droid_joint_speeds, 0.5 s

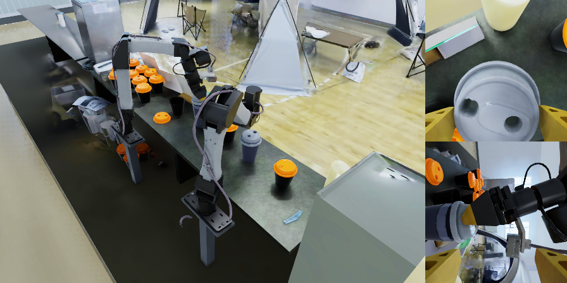R joints 21 100 52 44 -78 -92, 300 -21 228, -16 99 0, 3 1 100, 64. L joints -31 95 88 -66 -2 -9, 316 129 175, 27 -11 -96, -37 -93 0, 72. Camera -426 -849 852, 51 60 -62, 77 -64 0

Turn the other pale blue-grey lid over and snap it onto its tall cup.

[0.00, 0.00, 0.00, 0.00, 0.00, 0.00, 0.31, 0.00, -0.01, -0.10, 0.10, 0.00, 0.00, 0.27]
